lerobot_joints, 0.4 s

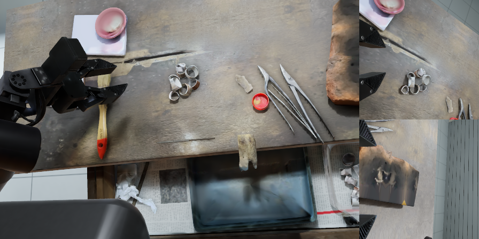R joints 22 -9 -30 -152 8 69 53, 365 -339 145, 76 22 -61, 25 -97 -3, 103. L joints -11 47 -21 -144 -16 84 -60, 397 200 110, 38 -32 -87, -82 -54 -17, 42. Camera 142 -202 869, 20 31 -93, 6 -95 -30
{"right_j1.pos": 22.4, "right_j2.pos": -8.7, "right_j3.pos": -30.4, "right_j4.pos": -151.9, "right_j5.pos": 8.4, "right_j6.pos": 68.9, "right_j7.pos": 53.2, "right_grip.pos": 100, "left_j1.pos": -10.8, "left_j2.pos": 47.1, "left_j3.pos": -21.5, "left_j4.pos": -144.4, "left_j5.pos": -16.3, "left_j6.pos": 84.0, "left_j7.pos": -60.4, "left_grip.pos": 41}

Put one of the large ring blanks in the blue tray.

{"right_j1.pos": 22.4, "right_j2.pos": -8.7, "right_j3.pos": -30.4, "right_j4.pos": -151.9, "right_j5.pos": 8.4, "right_j6.pos": 68.9, "right_j7.pos": 53.2, "right_grip.pos": 100, "left_j1.pos": -49.5, "left_j2.pos": 44.3, "left_j3.pos": -63.2, "left_j4.pos": -128.2, "left_j5.pos": -21.1, "left_j6.pos": 79.9, "left_j7.pos": -74.1, "left_grip.pos": 40}
